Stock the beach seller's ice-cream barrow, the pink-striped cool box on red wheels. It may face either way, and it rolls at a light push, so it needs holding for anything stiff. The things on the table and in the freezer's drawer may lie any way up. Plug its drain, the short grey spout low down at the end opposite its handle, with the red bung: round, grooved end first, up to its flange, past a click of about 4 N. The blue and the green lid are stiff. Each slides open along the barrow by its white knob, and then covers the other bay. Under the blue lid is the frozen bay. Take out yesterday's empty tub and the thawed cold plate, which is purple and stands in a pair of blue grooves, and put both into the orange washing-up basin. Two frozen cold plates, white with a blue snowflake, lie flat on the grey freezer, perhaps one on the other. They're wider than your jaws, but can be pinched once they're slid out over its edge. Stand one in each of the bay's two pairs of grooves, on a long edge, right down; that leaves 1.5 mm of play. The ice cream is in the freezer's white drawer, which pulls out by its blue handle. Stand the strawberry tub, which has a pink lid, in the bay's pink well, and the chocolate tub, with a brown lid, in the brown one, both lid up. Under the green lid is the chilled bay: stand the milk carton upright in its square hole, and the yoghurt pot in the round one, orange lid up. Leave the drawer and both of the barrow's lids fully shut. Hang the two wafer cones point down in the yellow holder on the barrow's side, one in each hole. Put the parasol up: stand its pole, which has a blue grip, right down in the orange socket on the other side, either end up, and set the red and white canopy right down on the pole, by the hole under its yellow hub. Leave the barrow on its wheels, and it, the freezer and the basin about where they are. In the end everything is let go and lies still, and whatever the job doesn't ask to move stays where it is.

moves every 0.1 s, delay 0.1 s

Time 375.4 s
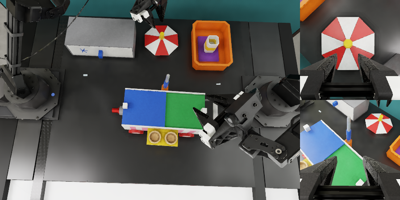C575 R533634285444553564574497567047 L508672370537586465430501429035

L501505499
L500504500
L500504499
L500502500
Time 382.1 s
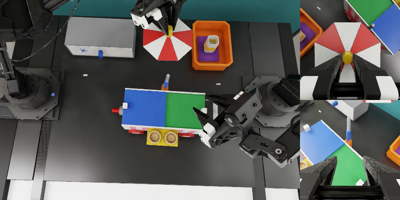C575 R533634285444553564574497567047 L513619325533587463427499431016

L502486475
L503491474501500498490
L503495469
L503498465
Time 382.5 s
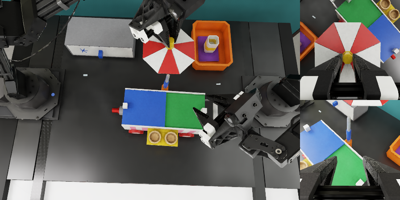C575 R533634285444553564574497567047 L514616313534587464427501432016

L503500473
L503509484
L503516493500499500490
L503519495
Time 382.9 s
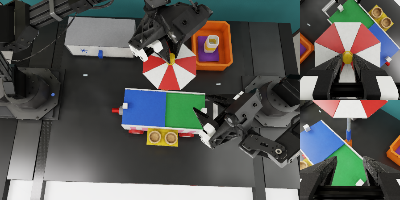C575 R533634285444553564574497567047 L514618306534587464427501432016

L503515494
L503513496
L502511499
L503511502
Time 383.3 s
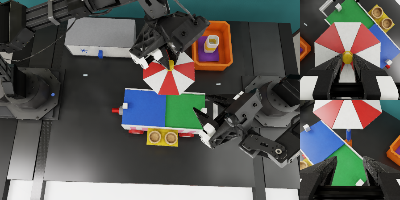C575 R533634285444553564574497567047 L514622304533587464426500432016

L503510502
L503510502
L502510502
L503509502
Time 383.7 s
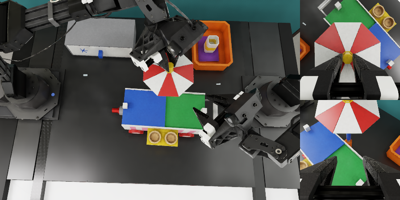C575 R533634285444553564574497567047 L514625305533587464426500432016

L503506502
L503503502
L502502502
L502501502
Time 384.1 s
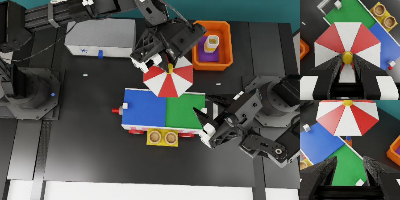C575 R533634285444553564574497567047 L514627305534587464427501432016

L502501502
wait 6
L501503500
L500507500
L500509501
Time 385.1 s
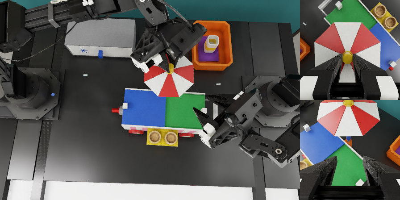C575 R533634285444553564574497567047 L514627305535587464427501432016

L499510500
L499509501
L498509500
L498508500
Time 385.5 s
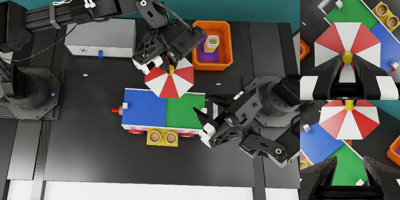C575 R533634285444553564574497567047 L515630305534587464427501432016

L498507500
L498507500
L498508500
L499505500
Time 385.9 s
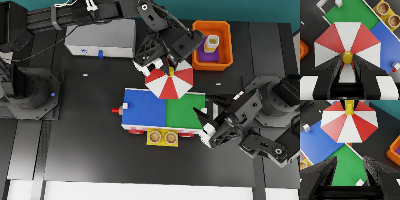C575 R533634285444553564574497567047 L515633305534587464427501432016

L498502500
L497500500
L497501500
L497501500
L497500500
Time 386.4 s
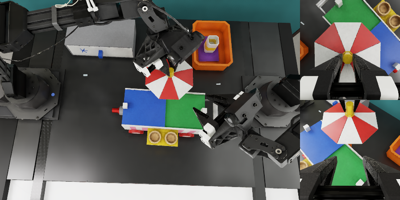C575 R533634285444553564574497567047 L515633305534587464427501432016

L498501500
hold
hold
hold
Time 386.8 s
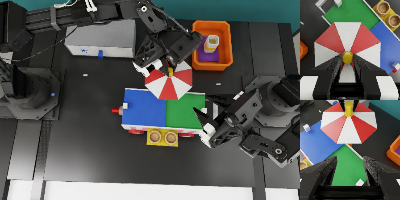C575 R533634285444553564574497567047 L514633305534587464427501432016

L500500501500500500516
L500500501500500500516
L500500501500500500513
hold
hold
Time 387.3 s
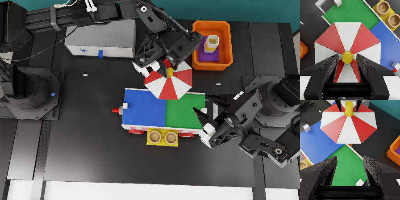C575 R533634285444553564574497567047 L514633305534587464426501432030

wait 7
L496491503
L492482507
L489466512
L487454515
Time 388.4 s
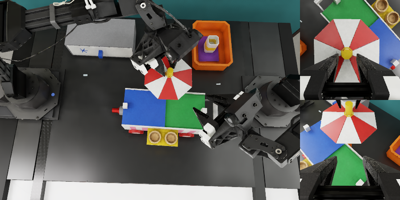C575 R533634285444553564574497567047 L511628308532587464426500433030

L486446515
L486443513
L486445512
L488450511
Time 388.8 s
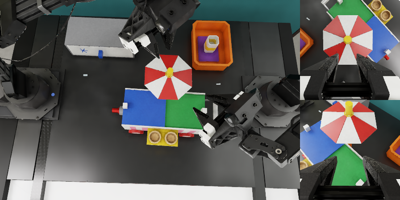C575 R533634285444553564574497567047 L506608312535587464426502433030

L492465510
L495475509
L499488505
L501497502
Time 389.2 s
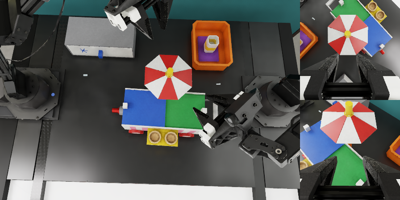C575 R533634285444553564574497567047 L504598315535587464426502433030

L503503501
L504505501
L504505500
L504505500
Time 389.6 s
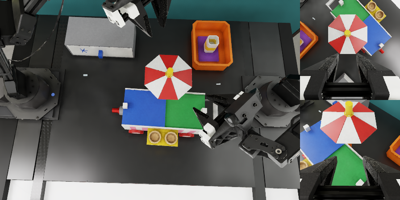C575 R533634285444553564574497567047 L504598315535587464426502433030

L503503501
L502502501
hold
hold
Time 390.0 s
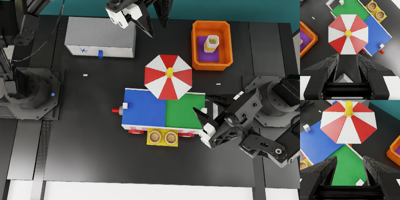C575 R533634285444553564574497567047 L505599315534587464427501432030

hold
hold
hold
hold
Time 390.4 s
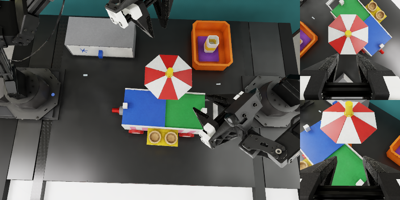C575 R533634285444553564574497567047 L504599315534587464427501432030

hold
hold
hold
hold
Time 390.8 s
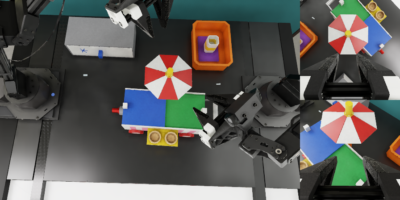C575 R533634285444553564574497567047 L504599315534587464427501432030

hold
hold
hold
hold
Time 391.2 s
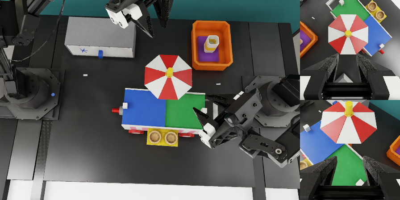C575 R533634285444553564574497567047 L504599315534587464427501432030

done
